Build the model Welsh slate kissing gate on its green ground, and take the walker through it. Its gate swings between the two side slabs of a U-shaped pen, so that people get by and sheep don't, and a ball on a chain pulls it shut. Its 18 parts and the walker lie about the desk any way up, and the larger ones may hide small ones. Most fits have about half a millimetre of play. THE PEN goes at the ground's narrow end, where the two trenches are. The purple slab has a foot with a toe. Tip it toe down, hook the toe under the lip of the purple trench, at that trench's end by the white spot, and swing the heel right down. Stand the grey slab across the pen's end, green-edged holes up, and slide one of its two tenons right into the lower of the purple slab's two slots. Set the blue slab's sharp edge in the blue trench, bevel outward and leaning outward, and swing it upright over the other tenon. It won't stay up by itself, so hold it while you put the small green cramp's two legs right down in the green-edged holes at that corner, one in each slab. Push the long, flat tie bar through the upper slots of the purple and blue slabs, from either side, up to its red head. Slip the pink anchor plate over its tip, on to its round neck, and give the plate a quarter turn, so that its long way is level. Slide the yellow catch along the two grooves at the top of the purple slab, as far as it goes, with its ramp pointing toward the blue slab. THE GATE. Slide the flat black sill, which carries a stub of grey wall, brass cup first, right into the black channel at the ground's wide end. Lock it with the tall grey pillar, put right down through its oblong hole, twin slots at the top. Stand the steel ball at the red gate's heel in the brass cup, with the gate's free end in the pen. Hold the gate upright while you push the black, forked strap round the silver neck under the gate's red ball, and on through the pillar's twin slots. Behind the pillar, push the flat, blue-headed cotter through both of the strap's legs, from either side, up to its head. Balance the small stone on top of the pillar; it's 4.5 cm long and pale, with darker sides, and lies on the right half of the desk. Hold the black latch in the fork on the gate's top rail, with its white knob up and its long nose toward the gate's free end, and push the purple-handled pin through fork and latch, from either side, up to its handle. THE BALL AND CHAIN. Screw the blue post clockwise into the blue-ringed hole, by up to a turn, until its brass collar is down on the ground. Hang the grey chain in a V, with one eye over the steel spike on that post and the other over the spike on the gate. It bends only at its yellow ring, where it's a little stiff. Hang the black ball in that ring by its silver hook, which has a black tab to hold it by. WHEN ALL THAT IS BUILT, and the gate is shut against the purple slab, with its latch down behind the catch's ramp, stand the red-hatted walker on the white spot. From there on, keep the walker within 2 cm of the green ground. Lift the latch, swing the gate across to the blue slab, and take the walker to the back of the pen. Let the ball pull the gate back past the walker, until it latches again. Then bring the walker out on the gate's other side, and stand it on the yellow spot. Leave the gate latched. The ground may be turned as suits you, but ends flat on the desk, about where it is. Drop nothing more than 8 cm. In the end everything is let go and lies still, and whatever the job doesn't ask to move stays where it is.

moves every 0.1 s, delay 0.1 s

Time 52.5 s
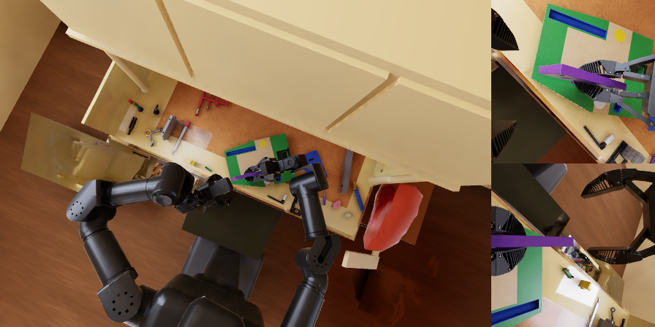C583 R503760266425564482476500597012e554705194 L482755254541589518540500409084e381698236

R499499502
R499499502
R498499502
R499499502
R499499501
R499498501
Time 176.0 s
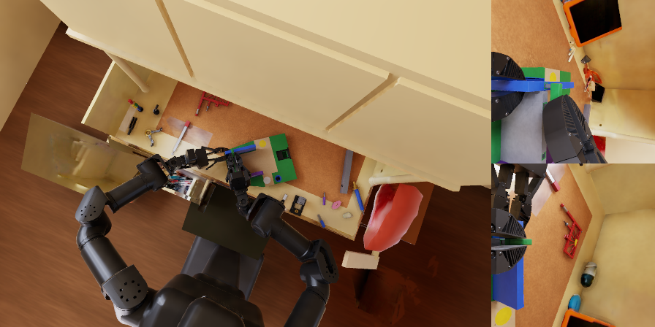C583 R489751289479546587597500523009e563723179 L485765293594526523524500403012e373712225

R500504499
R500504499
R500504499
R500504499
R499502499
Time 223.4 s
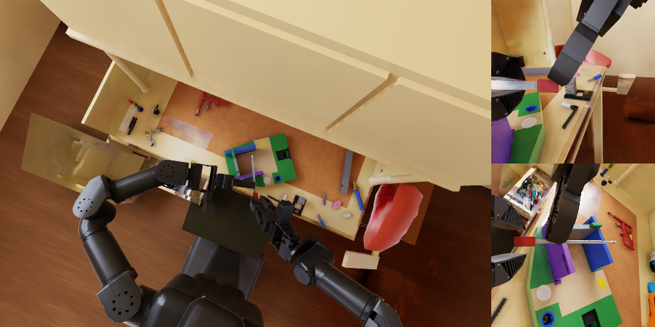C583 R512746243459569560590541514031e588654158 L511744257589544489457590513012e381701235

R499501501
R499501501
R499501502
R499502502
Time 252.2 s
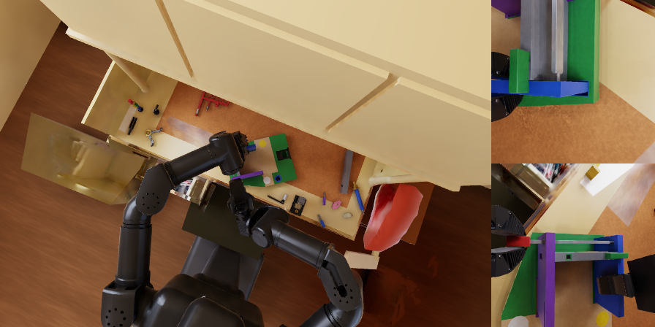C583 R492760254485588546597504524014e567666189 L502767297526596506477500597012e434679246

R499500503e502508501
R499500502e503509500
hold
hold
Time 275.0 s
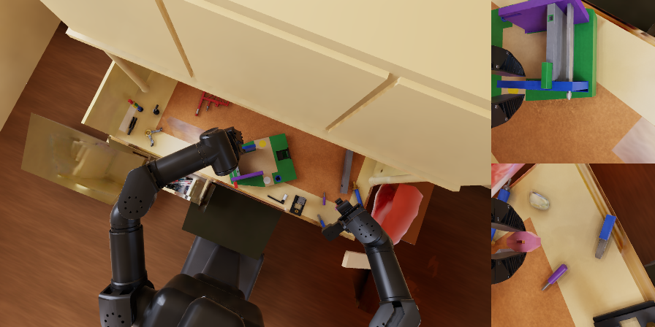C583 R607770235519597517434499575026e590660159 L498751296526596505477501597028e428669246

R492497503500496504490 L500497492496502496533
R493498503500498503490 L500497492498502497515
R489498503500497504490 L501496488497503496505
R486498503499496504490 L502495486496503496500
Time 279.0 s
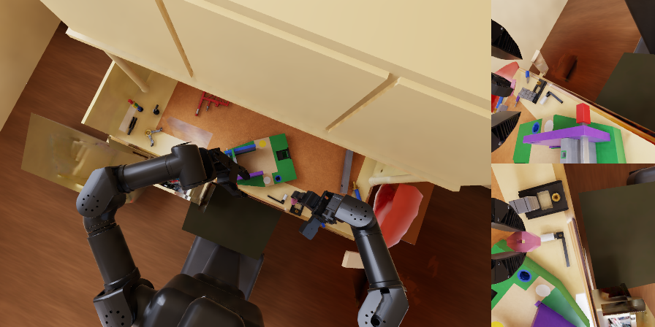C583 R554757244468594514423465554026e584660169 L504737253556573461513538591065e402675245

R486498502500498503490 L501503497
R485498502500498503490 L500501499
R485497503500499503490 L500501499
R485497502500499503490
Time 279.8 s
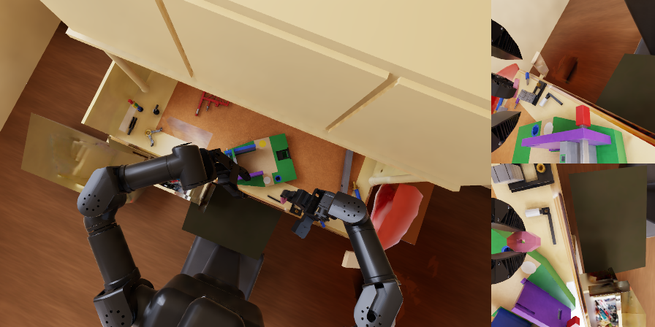C583 R542755246459590513425458551026e582661172 L505738253556573460514539591065e402675245

R487498502500499502490
R485497502500499503490e501506502
R484497502500498504490e501507503
R484497502501498505490
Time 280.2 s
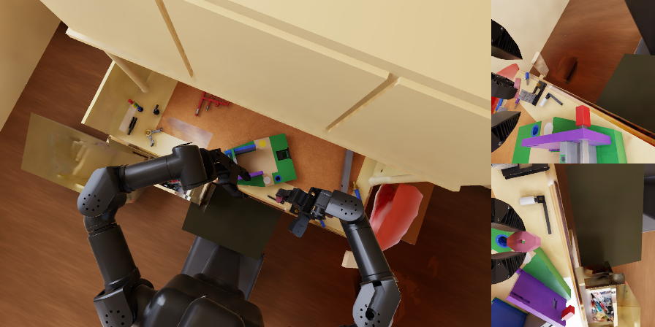C583 R537753246456589513425456550026e582662173 L505738252556573460514539591065e402676245

R485497503501499504490
R484498502500499503490
R483498502500498504490
R486498502500498503490
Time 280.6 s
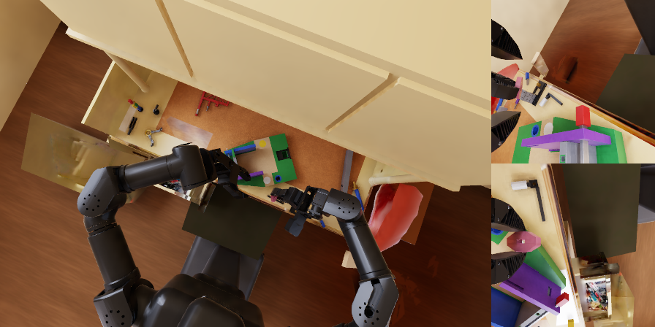C583 R531752247451586513427451548026e581663174 L505738252556573460514539591065e402676245

R488498502500499503490
R486497502501499504490
R484498502501499505490
R484498502500498505490
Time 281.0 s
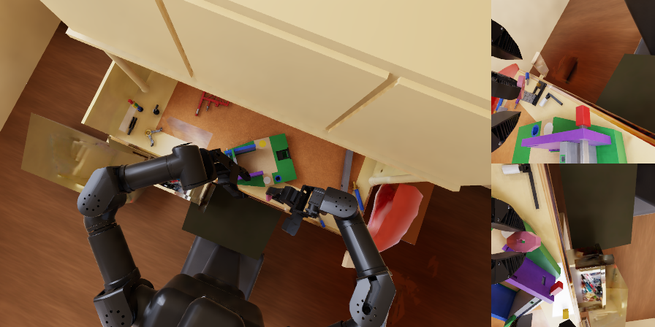C583 R526750248446583513429447547026e581664176 L505738252556573460514539591065e402676245

R484498502500498504490
R486497503501499504490
R487497502501499504490
R488499501500499504490
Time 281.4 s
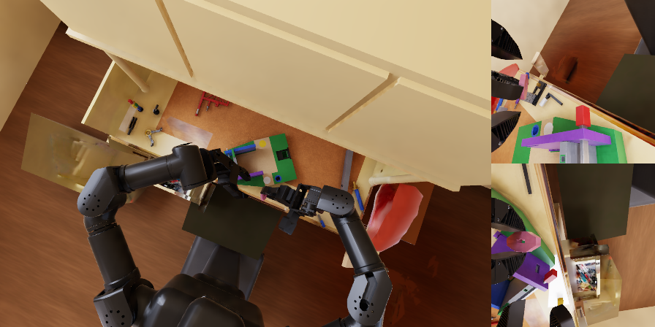C583 R520749249441580513432443545026e580666177 L505738252556573460514539591065e402676245

R490499501
R492499502500499503490
R491498502501499504490
R492499501501499504490
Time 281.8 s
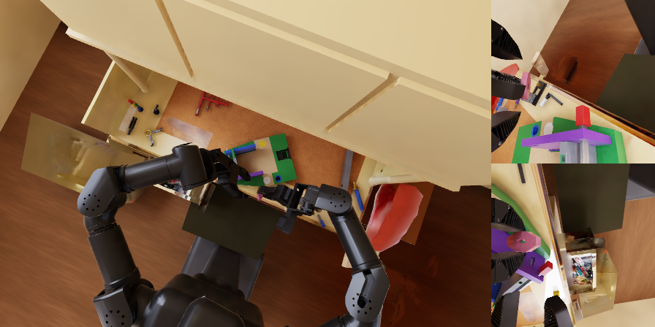C583 R517748250437577512434439544026e579667178 L505738252556573460514539591065e402676245

R493500501501499503490
R494500501501499503490
R494499501500499503490
R494500501500500503490
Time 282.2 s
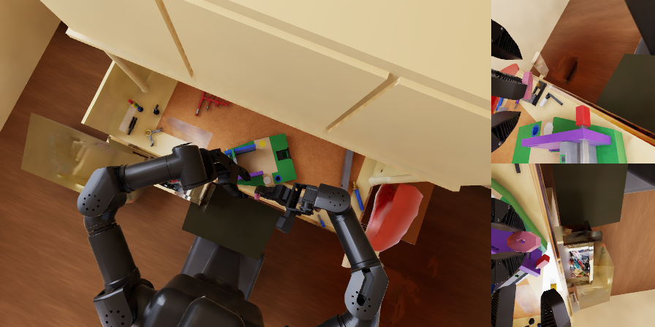C583 R514748250434574512436436543026e579669179 L505738252556573460514539591065e402676245

R494500501
R495500500500499502490
R496499500
R496500501501500502490
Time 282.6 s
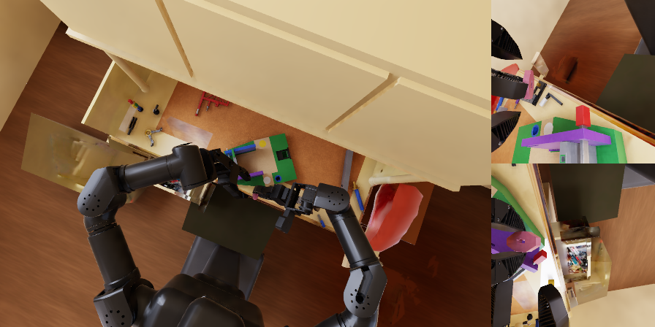C583 R512747250431572512438434542026e579670179 L505738252556573460514539591065e402676245

R496500501e502506499
R497501499500499502490
R497500500
R497500501
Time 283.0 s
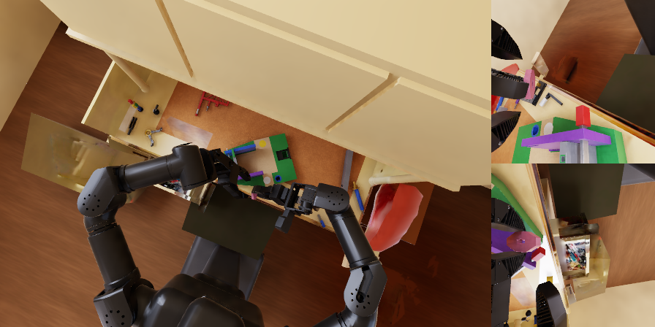C583 R511747250430570512440432542026e579671179 L505738252556573460514539591065e402676245

R496500501501500502490
R496500500
R497501499
R496500500500499502490
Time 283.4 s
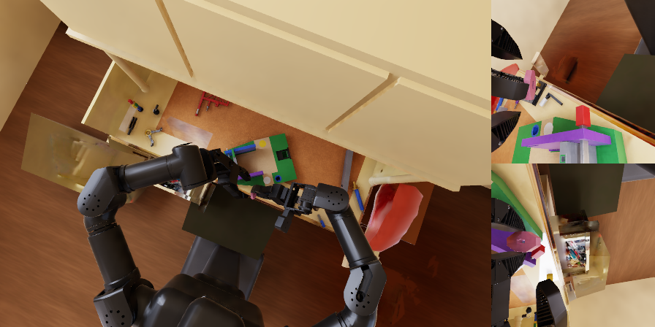C583 R510747251428569513441431541026e579672180 L505738252556573460514539591065e402676245

R496499501
R497501501
R497500500500500501490
R498500500
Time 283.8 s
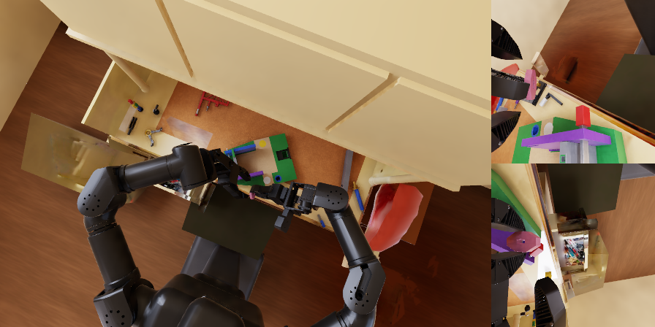C583 R509747251427567513442430541026e579673180 L505738252556573460514539591065e402676245

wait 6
L503503498499500499500
L506505497
L506507496
L506506496500500499500
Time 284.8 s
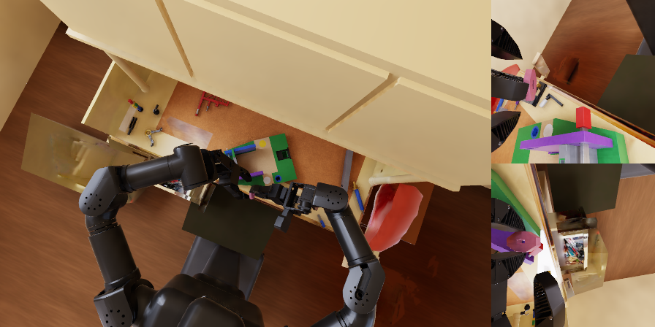C583 R509747251427567513442429541026e579673180 L506739252556572460514539591065e402677246

L505505497
L504504497499500499500
L503502498
L503503498
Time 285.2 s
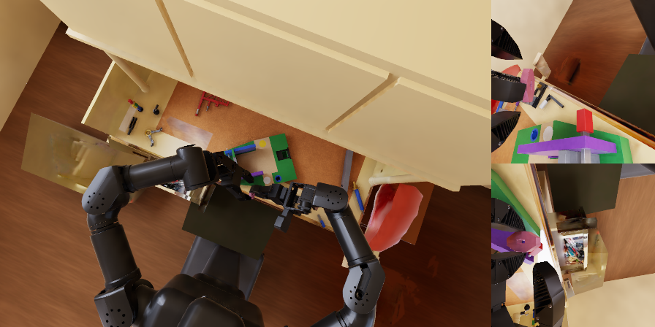C583 R509747251427567513442429541026e579673180 L508741250558571459515540591065e403678246

L504503498
L503503498500500499500
L503503499
L502503499
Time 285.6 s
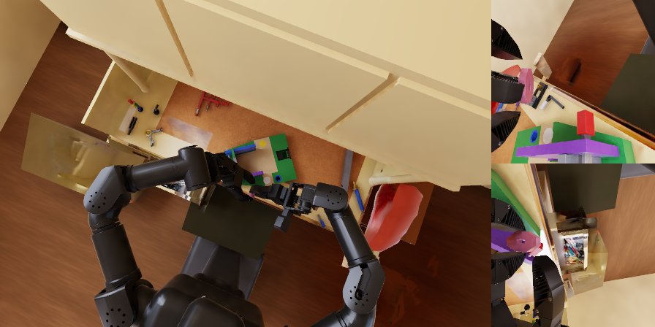C583 R509747251427567513442429541026e579673180 L509742250558571459515540591065e403679246

L502503499
L503502498
L503502498
L502502499
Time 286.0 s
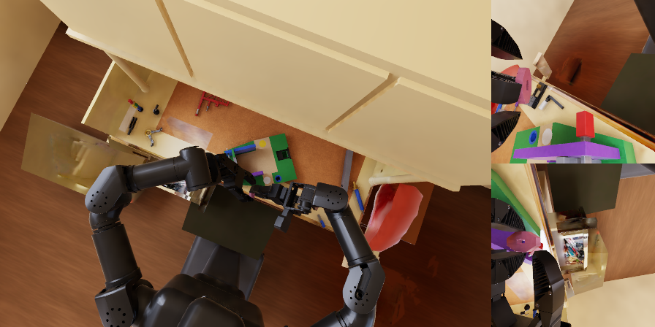C583 R509747251427567513442429541026e579673180 L510743249558570459515540591065e404680246

L502502499
L502502499
L502502499
L502503499
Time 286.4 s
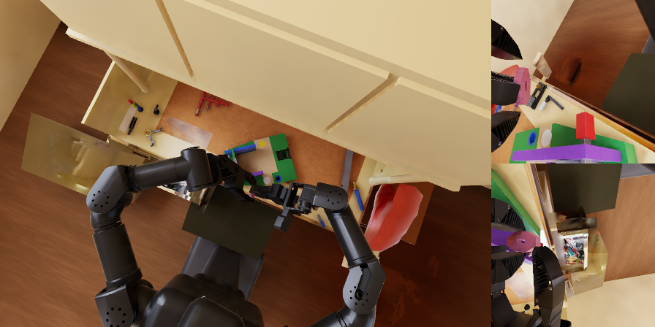C583 R509747251427567513442429541026e579673180 L511744248558570459515540591065e404680246

L502503499
L502503498
L502502499
L501501499500500499460
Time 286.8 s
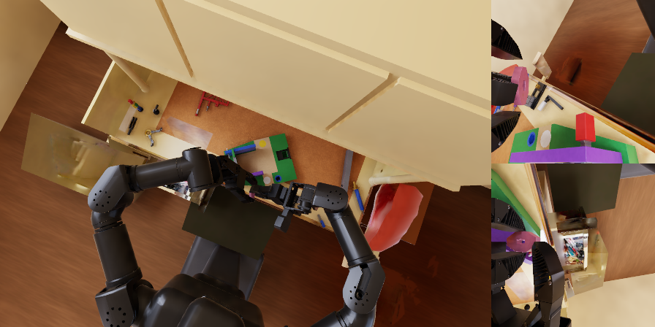C583 R509747251427567513442429541026e579673180 L512745248558570460515540591065e405680246

L501501500500500499460
L500501500500500500460
L500500500500500500460
L500500500500500500460
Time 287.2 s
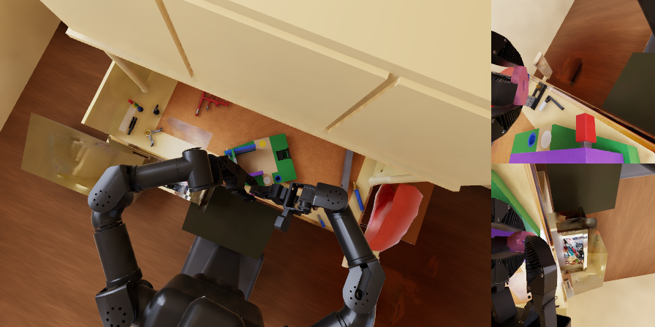C583 R509747251427567512442429541026e579673180 L512745248559570460515539591047e405681246

L500500500500500500460
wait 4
R500500500500500500514
R500500500500500500513
R500500500500500500511
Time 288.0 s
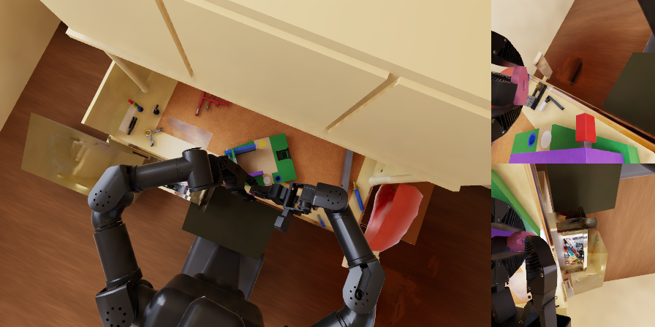C583 R509747251427567512443429541030e579673180 L512745248559570460515539591047e405681246

R500501500500500500505
hold
hold
hold
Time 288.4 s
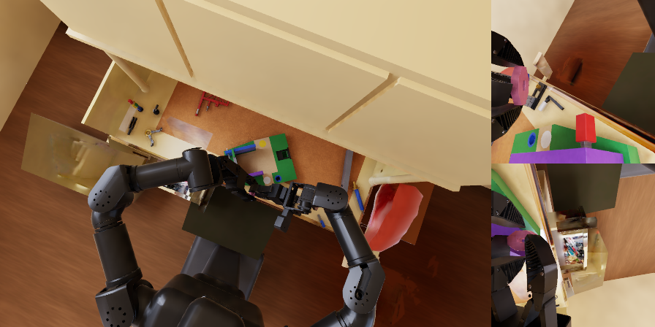C583 R508746251426567513443429541037e579673180 L512745248559570460515539591047e405681246

hold
R505497499
R509492498
R508493499
R509492500
R511491498
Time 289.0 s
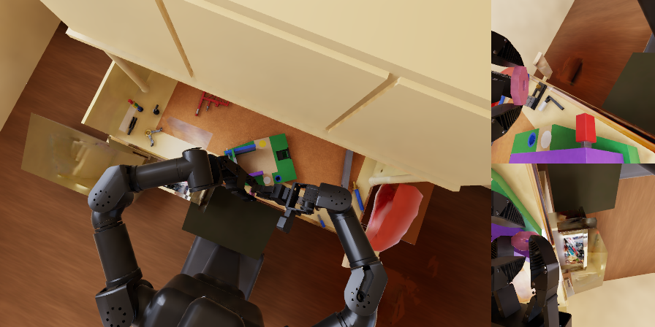C583 R510745250426567512443429541037e580672179 L512745248559570460515539591047e405681246

R513489499
R510492499
R510492499
R511490499
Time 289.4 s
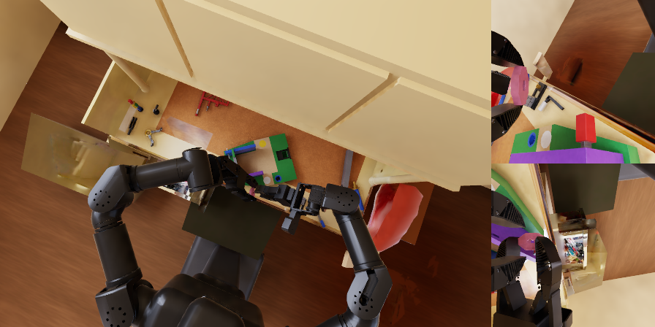C583 R514741250426567512443429541037e581671178 L512745248559570460515539591047e405681246

R508493500
R504497500
R502499499
R502499499
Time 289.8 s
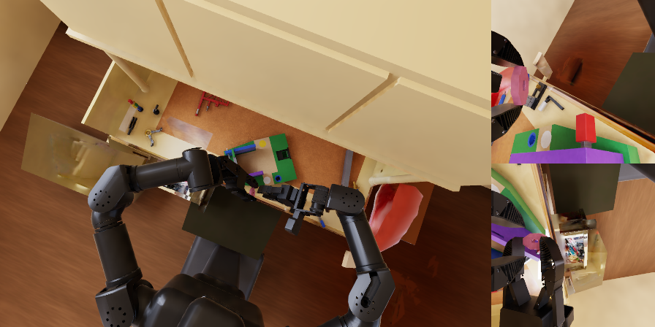C583 R516739250426567512443429541037e581670177 L512745248559570460515539591047e405681246

hold
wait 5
L497495500497498499490
L495491500495495498490
L491490502492491496490
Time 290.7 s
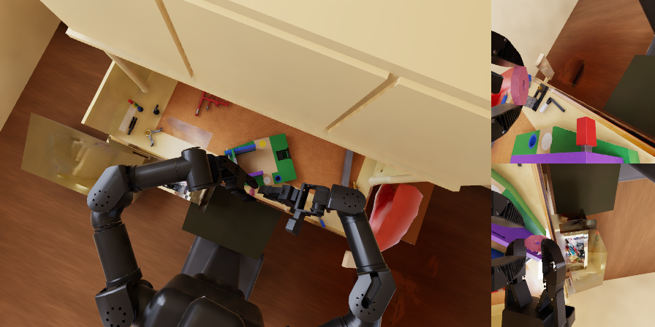C583 R517739250426567513443429541037e581670177 L512744248561568459514542590047e403681246

L490491501490490495490
L492496502494493497490
L492496502494494497490
L491494503492492496490
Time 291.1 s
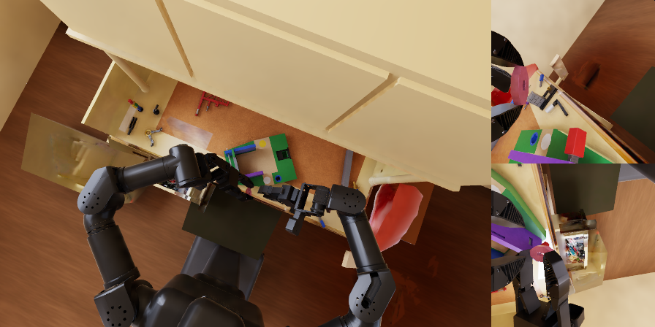C583 R517739250426567513443429541037e581670177 L508741248569560459506551586047e396684244

L489496506492492496490
L489496505493493496490
L488496506493493497490
L487497507493493497490
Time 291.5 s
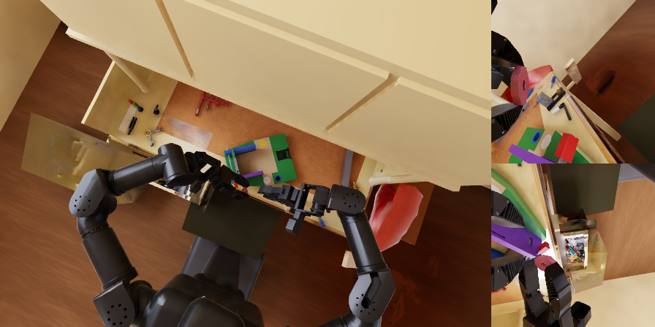C583 R517739250426567513443429541037e581670177 L504738250576551461500560580047e389686241

L491497506495494497490
L491498506495494497490
L490498508495494497490
L488499510494494498490
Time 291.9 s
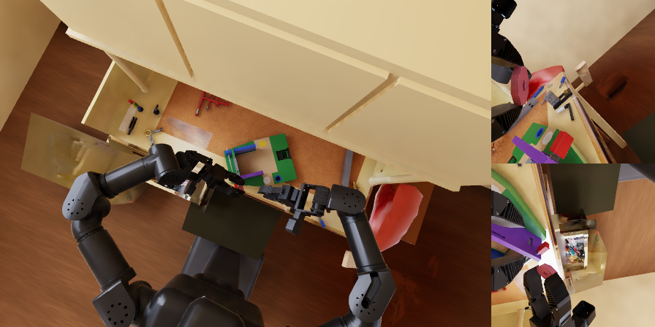C583 R517739250426567513443429541037e581670177 L500737253582545464496566575047e383687238

L488498509494494497490
L491499507496496498490
L492500507496496499490
L491499508495495498490
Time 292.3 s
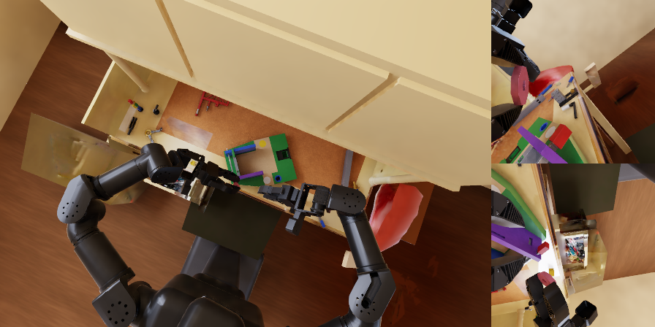C583 R517739250426567513443429541037e581670177 L496736256586540467493572569047e379689236

L488501511495495498490
L489501511495495497490
L490500510495495498490e493508494
L490502511495495498490
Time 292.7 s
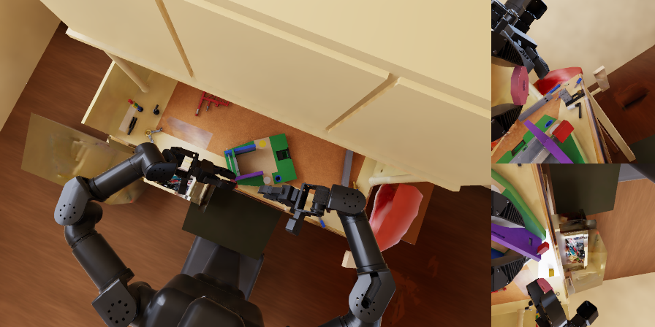C583 R517739250426567513443429541037e581670177 L492736260589534470492577564047e376690234

L491500512495495497490
L490501512495495498490
L490501513496495498490
L490501512496495498490
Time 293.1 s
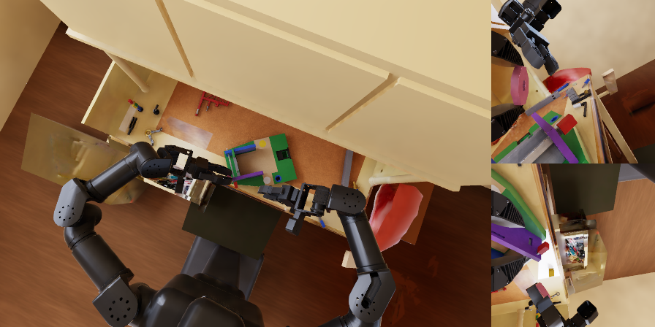C583 R517739250426567513443429541037e581670177 L488736264592529474490581558047e374692232

L492502509496496499490
L493502509496496499490
L492502511496495498490
L490503512496495498490
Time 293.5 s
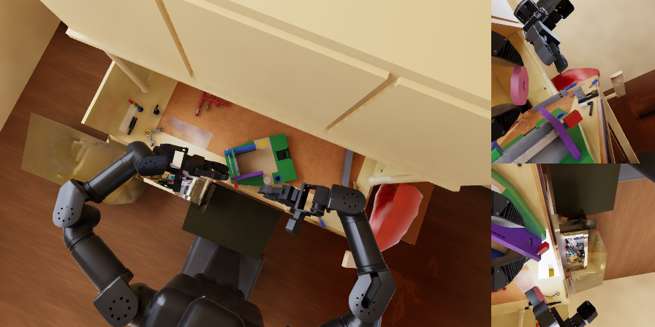C583 R517739250426567513443429541037e581670177 L486736268594525478489585552047e373692232

L490503512495495498490
L491502513495495498490
L492503511497496499490
L493503511497496499490
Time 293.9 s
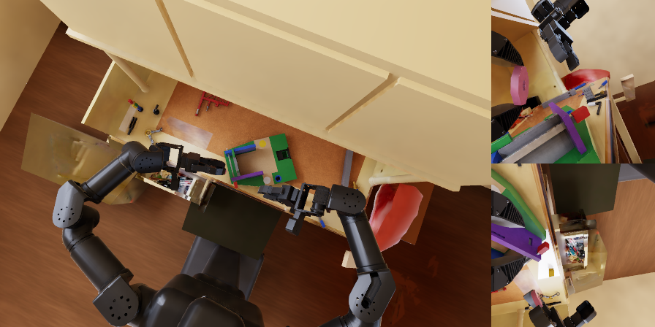C583 R517739250426567513443429541037e581670177 L482736273596521483489588546047e372693231

L493503512495496498490
L492504513495495498490
L492504512495495498490
L492504513495495498490
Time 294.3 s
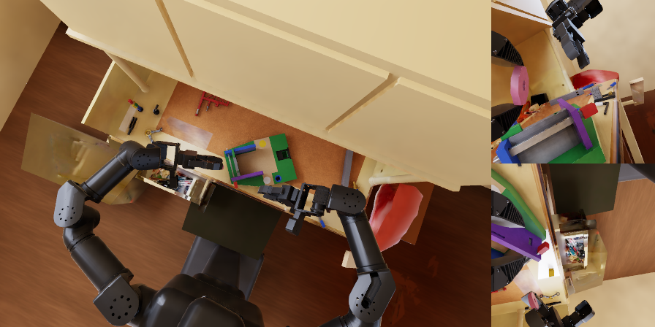C583 R517739250426567513443429541037e581670177 L479737278598518488489591540047e372694231

L493504510497496498490
L494504509496497498490
L494504512495496498490
L494505514495495498490
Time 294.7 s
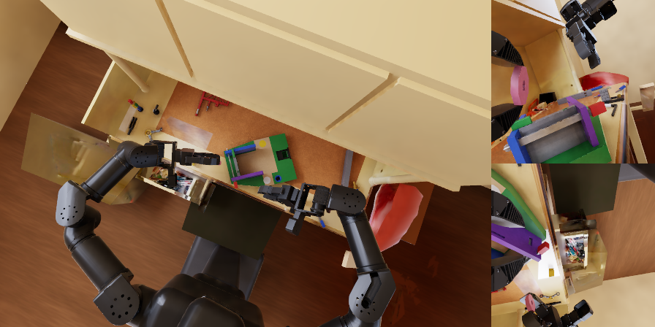C583 R517739250426567513443429541037e581670177 L477738282599514493490593534047e372695231

L494505513495495498490
L493506512495495498490
L496504507497497499490
L497505508497497499490
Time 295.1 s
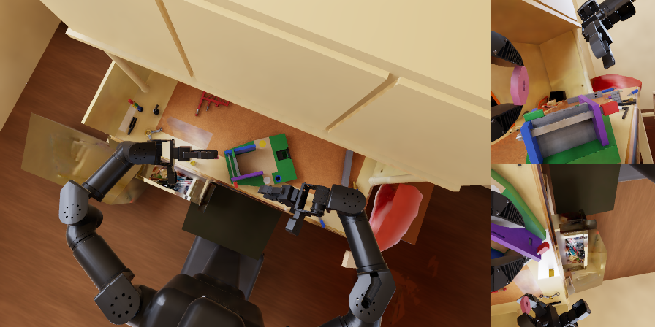C583 R517739250426567513443429541037e581670177 L474739288599510499490596527047e373697231

L497505512495495498490
L495507513494494498490
L495508512494494498490
L496506510496496498490e503509500
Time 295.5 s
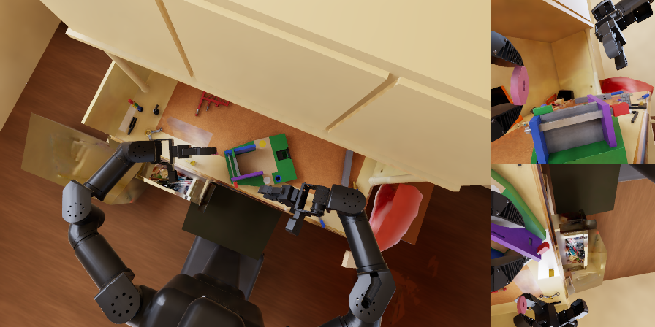C583 R517739250426567513443429541037e581670177 L473740292600507505492598520047e374698231

L497508510495496498490e503511500
L498508512494494497490
L498509512493493497490
L498508511494494498490
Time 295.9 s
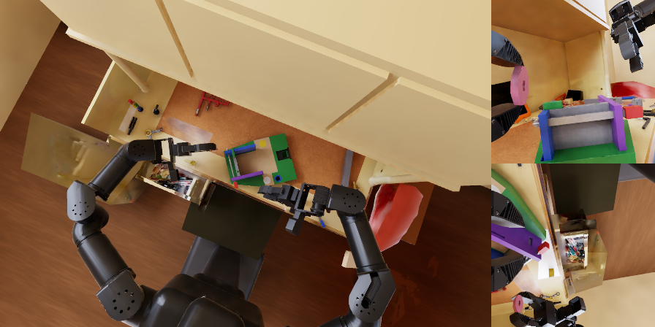C583 R517739250426567513443429541037e581670177 L472743297599504512495599512047e376702231

L501511509495495498490
L503513509496495498490
L504515507496496498490
L503513508495496498490
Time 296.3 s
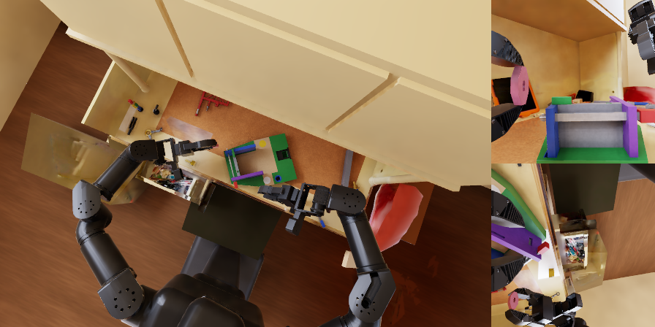C583 R517739250426567513443429541037e581670177 L473747301598501519498600505047e377705232

L502510506496497499490
L504510503
L506510503
L508510502
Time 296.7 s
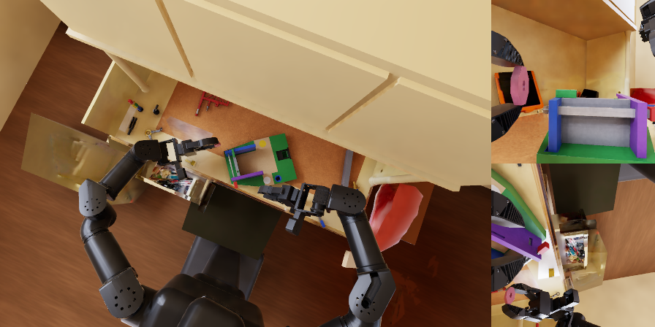C583 R517739250426567513443429541037e581670177 L475750303597501523499600501047e380707233

L506509502
L505508501
L505507501
L505507501
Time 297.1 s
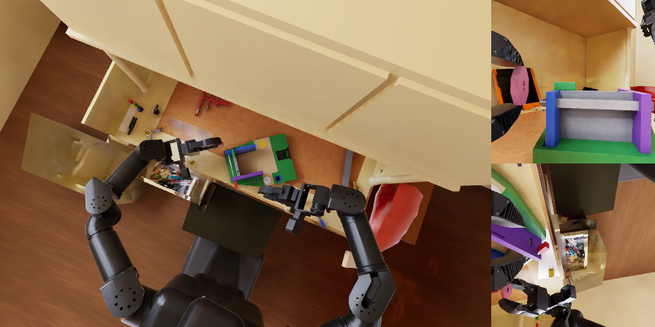C583 R517739250426567513443429541037e581670177 L477753304597501523499600500047e383709234

L504506501
L503506501
L503505501
L503505501
